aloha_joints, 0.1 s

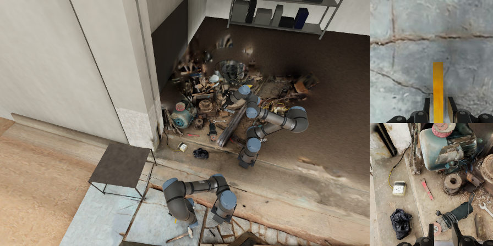R joints -72 -54 -111 -77 82 17, 377 -337 723, 48 1 -88, -2 -100 -2, 26. L joints -39 -152 -133 15 90 119, 337 487 20, 0 0 -100, -92 -38 0, 26. Camera 35 817 1882, 34 -55 -76, -85 -53 0
[-0.678, -2.653, -2.324, 0.269, 1.574, 2.070, 0.29, -1.262, -0.943, -1.940, -1.349, 1.436, 0.293, 0.29]

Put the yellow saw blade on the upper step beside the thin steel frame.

[-0.678, -2.668, -2.317, 0.275, 1.574, 2.070, 0.30, -1.262, -0.943, -1.940, -1.349, 1.436, 0.293, 0.30]
